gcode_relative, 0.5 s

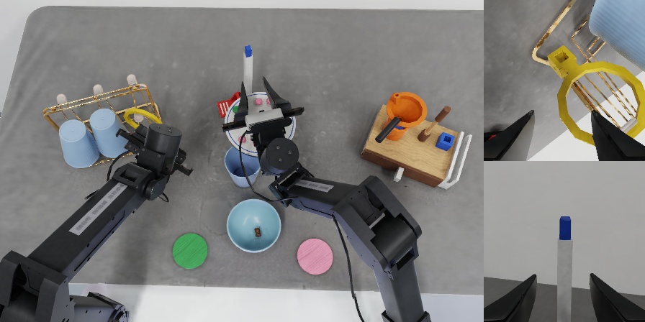R 480 6 202, 95 25 17, 25 -97 -1, 43. L 388 223 117, 68 20 -71, 32 79 53, 46. Camera -2 2 976, 37 3 -93, 2 -100 -2

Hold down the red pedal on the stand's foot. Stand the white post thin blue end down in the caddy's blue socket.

T1 G91 G1 X0.0 Y0.0 Z0.0 A0.0 B0.0 C0.0 S43.7
T2 G91 G1 X-0.3 Y-0.5 Z0.0 A0.0 B0.0 C0.0 S41.2
